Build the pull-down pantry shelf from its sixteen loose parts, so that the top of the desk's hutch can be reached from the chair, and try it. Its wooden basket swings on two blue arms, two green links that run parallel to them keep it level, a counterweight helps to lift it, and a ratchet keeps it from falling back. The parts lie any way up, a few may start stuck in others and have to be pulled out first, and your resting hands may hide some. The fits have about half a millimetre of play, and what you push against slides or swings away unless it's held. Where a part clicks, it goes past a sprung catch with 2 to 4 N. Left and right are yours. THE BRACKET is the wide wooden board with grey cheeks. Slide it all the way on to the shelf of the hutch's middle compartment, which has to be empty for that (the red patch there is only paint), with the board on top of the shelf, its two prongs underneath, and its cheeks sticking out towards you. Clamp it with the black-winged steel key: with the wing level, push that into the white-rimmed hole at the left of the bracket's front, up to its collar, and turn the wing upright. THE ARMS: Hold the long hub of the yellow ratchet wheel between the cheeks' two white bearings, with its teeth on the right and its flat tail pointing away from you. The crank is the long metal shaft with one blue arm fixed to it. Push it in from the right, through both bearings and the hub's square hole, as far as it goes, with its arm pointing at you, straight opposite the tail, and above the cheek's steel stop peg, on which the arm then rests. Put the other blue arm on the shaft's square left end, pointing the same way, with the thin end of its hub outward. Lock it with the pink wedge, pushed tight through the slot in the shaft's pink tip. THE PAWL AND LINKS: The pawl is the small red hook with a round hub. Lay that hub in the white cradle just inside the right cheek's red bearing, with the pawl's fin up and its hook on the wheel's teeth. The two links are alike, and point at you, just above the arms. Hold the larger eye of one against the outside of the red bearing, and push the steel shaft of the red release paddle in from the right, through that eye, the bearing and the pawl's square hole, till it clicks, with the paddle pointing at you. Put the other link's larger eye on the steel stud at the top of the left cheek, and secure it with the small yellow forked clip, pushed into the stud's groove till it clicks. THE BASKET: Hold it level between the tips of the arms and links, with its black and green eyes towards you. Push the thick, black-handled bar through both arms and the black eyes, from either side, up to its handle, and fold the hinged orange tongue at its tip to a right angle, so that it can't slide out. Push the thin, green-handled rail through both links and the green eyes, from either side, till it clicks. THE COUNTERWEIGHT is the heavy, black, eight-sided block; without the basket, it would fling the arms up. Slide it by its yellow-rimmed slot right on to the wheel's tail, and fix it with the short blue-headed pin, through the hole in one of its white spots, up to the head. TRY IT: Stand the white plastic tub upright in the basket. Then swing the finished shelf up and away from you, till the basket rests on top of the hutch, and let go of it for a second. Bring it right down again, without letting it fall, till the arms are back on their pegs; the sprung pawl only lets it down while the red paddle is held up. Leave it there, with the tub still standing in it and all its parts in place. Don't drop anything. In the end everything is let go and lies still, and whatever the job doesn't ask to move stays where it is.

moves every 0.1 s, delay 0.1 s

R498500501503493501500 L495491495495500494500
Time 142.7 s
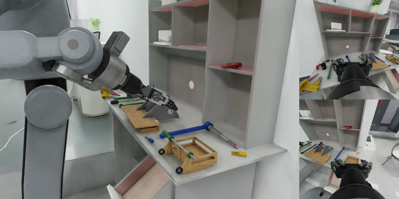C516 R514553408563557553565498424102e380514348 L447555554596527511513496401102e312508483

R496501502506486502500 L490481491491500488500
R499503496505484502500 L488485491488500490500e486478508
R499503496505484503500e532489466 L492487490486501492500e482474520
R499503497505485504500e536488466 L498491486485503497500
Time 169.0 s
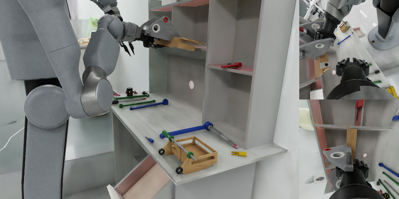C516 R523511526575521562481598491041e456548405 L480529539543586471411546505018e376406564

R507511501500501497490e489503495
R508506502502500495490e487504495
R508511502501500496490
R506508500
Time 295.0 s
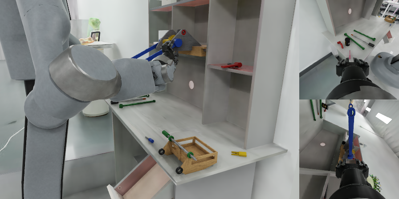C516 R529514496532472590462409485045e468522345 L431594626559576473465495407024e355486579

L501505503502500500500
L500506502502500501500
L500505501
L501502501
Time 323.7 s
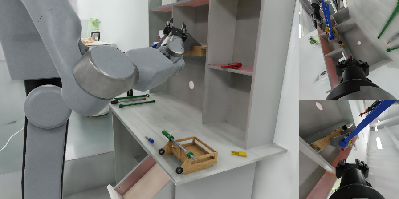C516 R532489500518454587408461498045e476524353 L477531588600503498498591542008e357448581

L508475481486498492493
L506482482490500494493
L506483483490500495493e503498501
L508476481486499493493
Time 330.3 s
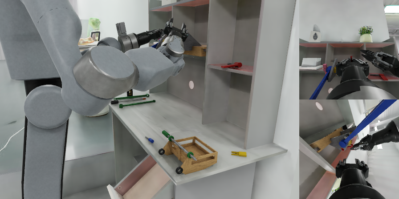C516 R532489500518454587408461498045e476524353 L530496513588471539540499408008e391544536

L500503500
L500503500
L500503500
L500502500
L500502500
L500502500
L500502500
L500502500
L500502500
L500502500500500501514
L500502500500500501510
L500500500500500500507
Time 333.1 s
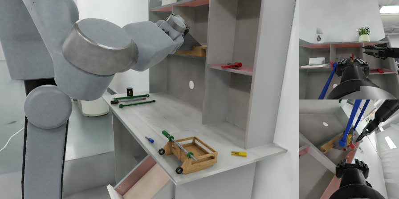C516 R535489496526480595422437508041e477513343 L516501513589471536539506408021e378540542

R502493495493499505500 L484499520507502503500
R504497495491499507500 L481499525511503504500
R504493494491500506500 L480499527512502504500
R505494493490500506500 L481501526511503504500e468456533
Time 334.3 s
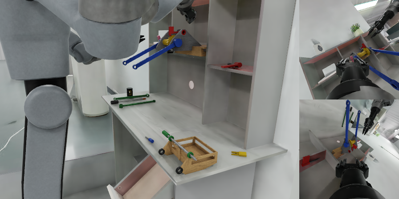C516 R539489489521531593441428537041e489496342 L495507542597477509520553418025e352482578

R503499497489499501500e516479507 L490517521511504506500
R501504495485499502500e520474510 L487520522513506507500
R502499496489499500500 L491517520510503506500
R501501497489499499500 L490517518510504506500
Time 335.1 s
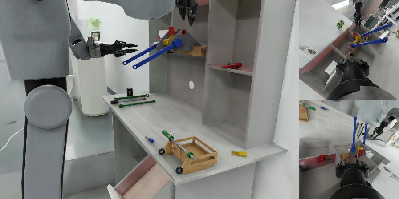C516 R539493484519566572442448562041e502481352 L485521559599496488496580440025e362445582

R502512496483502494500 L487519521515508510500
R504514495484504493500 L488518520515508510500
R506515495485505491500e511475515 L489518518514509509500
R508517492486506491500e508474512 L490518517514509510500
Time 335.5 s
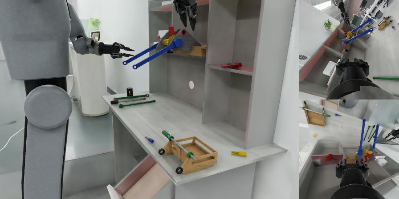C516 R541499481529580553442470576041e508473360 L480529566596513476478589460025e370433580

R512517489486507490500 L491517518515508510500
R516518489488509489500 L493515516514509509500
R517520489490510489500 L494516514514509509500
R519521488492511489500e504486510 L496515514514509510500
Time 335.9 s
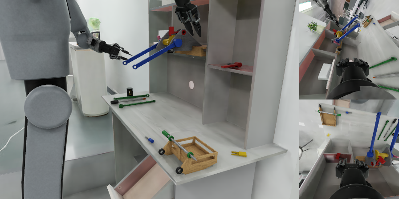C516 R550506475550581531452497588041e512466366 L476537572588535467459590486025e376425577

R520523488493512490500e504484509 L497515513513509510500
R524521487495512489500 L499515512513509510500
R525522488497512489500 L499516511513509510500
R513518492498507494500e502492507 L501508507508506505500
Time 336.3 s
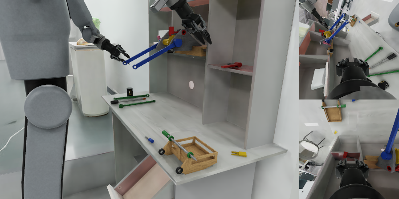C516 R559513471566573517468508594041e513464370 L475542576578552465447584506025e381421576

R513518494500507495500e502488506 L502510507508506505500
R525515491502511490500 L501517508511508509500
R515516494501507494500 L504508507508505506500
R513520496500504497500e502495506 L504509506507506506500
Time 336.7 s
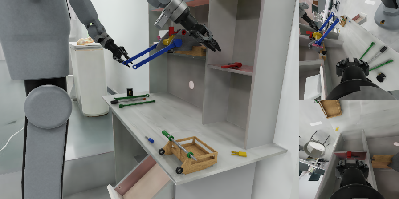C516 R567519468575566509481509598041e514463373 L475547579569563465440577522025e388418574

R523520498502504496500e502493508 L503517506510508509500
R518515496500503497500 L506510505508506505500
R507505497 L506512504508507506500
L505519506510509510500
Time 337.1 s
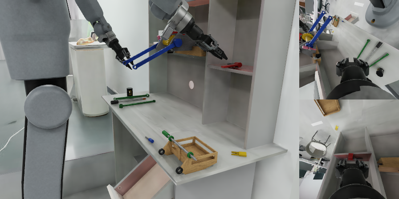C516 R573526467578562506485509599041e515461375 L476554581557575467435566538025e398417572

Re500485504 L513519506512511510500
Re500480505 L512521505512511510500
R501498500 L513523503511511511500
L515524503511511511500
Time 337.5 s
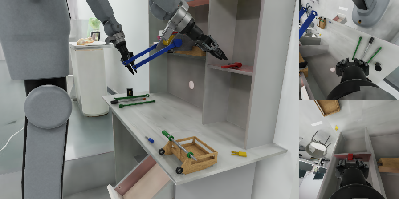C516 R573526467578562506486509599041e515457376 L480561583542587472434550556025e411417569

L517525502511511511500
Re500484505 L517526500511511511500
Re499480506 L519528498510511510500
R501497500 L520530497509511510500
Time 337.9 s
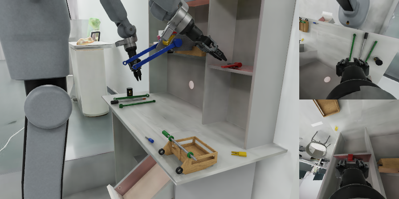C516 R573526467578562506486508599041e515454377 L488573583520596483439526574025e431422561

L513519499506507507500
L513517498505505506500
Re499486505 L513522499506506507500
Re498483506 L515523493505507506500
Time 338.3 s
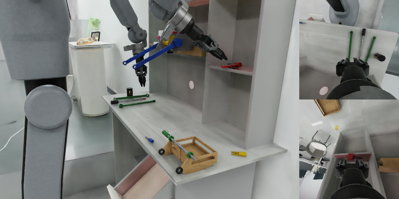C516 R573527467578563506486508599041e514451378 L493582581508599490445513582025e443429556

R501497500 L510513498503504503500e510514497
L506511500502502502500e504512502
L504513500
Re498487505 L503514497501501502500
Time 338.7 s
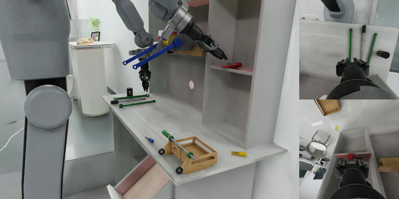C516 R573526467578562506486509599041e514447379 L495587581504600493447508585025e449435554

Re498484506 L503511499
R502498500 L505508498501501501500
L503507499
L503506498500501501500e500507503
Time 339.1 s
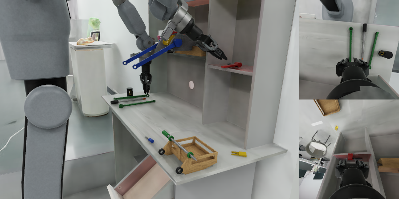C516 R573526467578562506485509599041e514443381 L496592580501600494448506585025e451439553

Re498490504 L502506499e499507505
Re498487505 L502507499501501500500
R501498499 L501506499
L501503499
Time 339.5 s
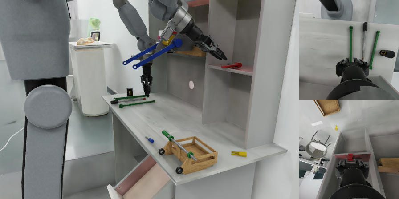C516 R573526467578562506485509599041e513441382 L497594580501600495449504586025e451441554

hold
hold
hold
hold
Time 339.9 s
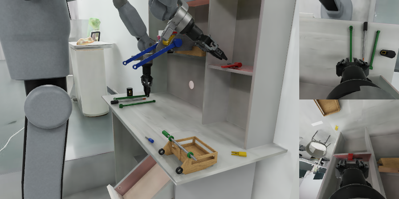C516 R573526467578562506485509599041e513441382 L497594580501600495449504586025e452442553

L500509499501500501500
L500516498503500502500
L500513497
L502510499
L502509502e497509507
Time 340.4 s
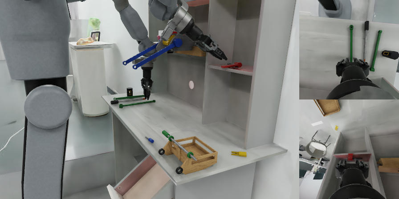C516 R573526467578562506485509599041e513441382 L497599579499600498450501586025e454445552

L500510500501500500500e497509507
L501505500
L501505499
L501506501
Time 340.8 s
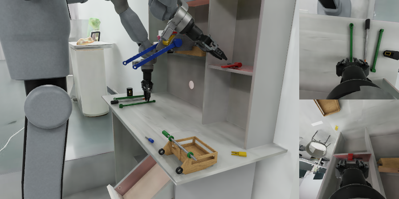C516 R573526467578562506485509599041e513441382 L497602580499600499450500586025e453448554

L500508500
L501507500
L501504500e497505505
L501502499500500500475e496503505
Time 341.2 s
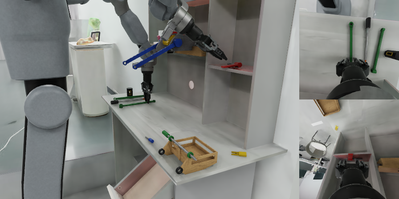C516 R573526467578562506485509599041e513441382 L497604580498600499450500586025e454450554

L500502499499500500475
L499502499499500500486
L499501499500499500490
L498501499500499500490
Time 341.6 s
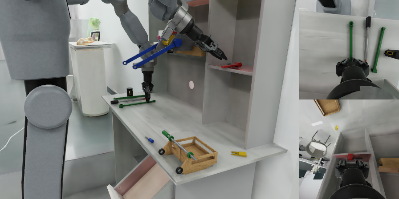C516 R573526467578562506485509599041e513441382 L498604580499600499450500586011e453451555

L498501499500500500490
L498501499
L498501499
L498501499
L498501499
L498501499
L498501499
L498501499
L499501499
R507505500 L499501499
R512509500500501500500 L498501499
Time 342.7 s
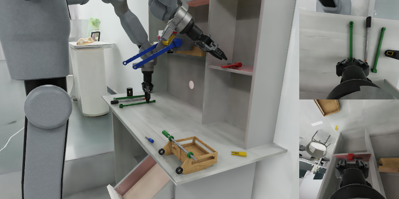C516 R574526467578562506485508599041e513441382 L498604580499600499450500586012e453451555

R510509499 L498501499
R508508501 L498501499
R508508501e501498509 L499501499
R507508500499501500500e501497509 L499501499
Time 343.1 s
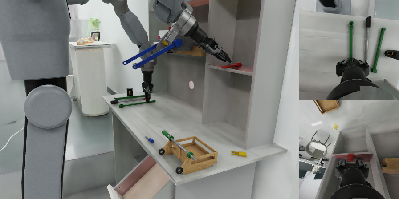C516 R577529467578562506486508599041e514442383 L498604580499600499450500586012e453451555

R505503500 L498501499
R504503501 L498501499
R505505500 L498501499
R505506500 L498501499
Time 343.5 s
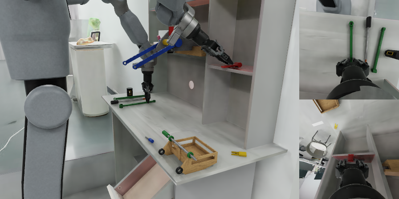C516 R579530467578562504487509599041e514442386 L498604580499600499450500586012e453451555

R505506500 L499501499
R503506501 L499501499
R502504501500500501460 L498501499
R500502501500500501460 L498501499
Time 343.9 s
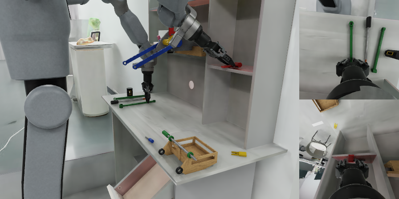C516 R581532467578562504488509599035e514443386 L498604580499600499450500586012e453451555

R500501500500500500473e499496503 L499501499
R500501501500500500474 L499501499
R499501500499499500474 L498501499
L498501499
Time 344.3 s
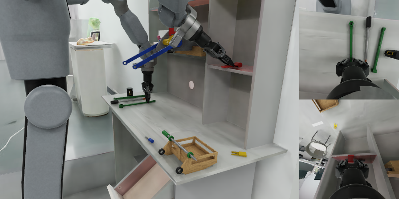C516 R581532467578562504488509599028e514442387 L498604580499600499450500586012e453450555

L499501499
L499501499
L498501499
L498501499
L499501499
L499501499
L498501499
L498501499
L499488499
L499475499
L500467501
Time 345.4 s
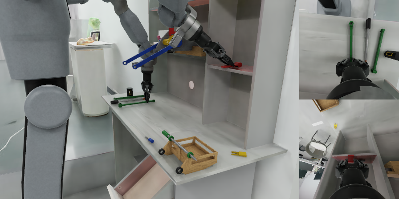C516 R581532467578562504487509599028e514441387 L497600579498600499450500586012e451447555

L498468500499499499490
L488471494496497498490
L482472490493495495490
L485483492495496497490e478480513
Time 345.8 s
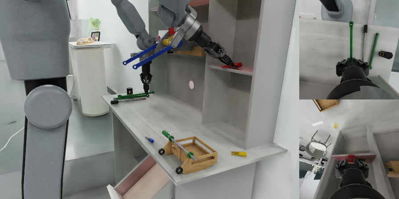C516 R581532467578562504487509599028e514441387 L495589578502600495447505585012e446437557

L482486489494494497490
L481481482492491495490
L481482487493492495490
L480483483492492497490
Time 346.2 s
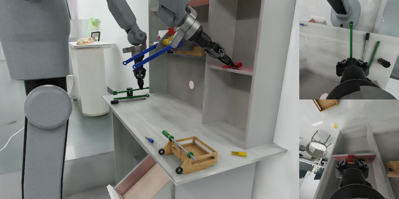C516 R581532467578562505487509599028e514441387 L488582574509599487440516578012e435428563

L478480481491489497490
L483483485493491498490
L484483483493490500490
L483479481491487500490
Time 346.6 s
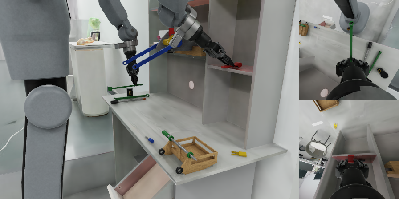C516 R581532467578562505487509599028e514441387 L480575567515596478430526567012e423421566

Re499495503 L485483486493491500490
Re499495504 L485484485493491501490
L485478480492488502490
L488483485494491502490
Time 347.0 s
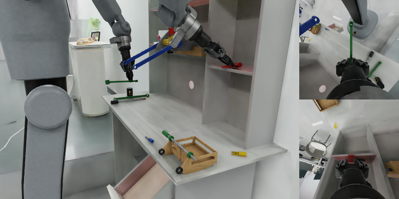C516 R581532467578562505487509599028e514440387 L473566559519593469419533548012e414415567

L489483483494491503490e480491501
L487478480492488505490e477489500
L491481483494491503490
L493482484495492504490
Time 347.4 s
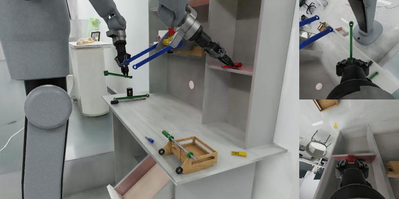C516 R581532467578562505487509599028e514440387 L469559553519591463412532535012e407411566

L490478479493489507490
L493481483494492505490e482493499
L493481484495493505490e478496503
L496475479493490506490
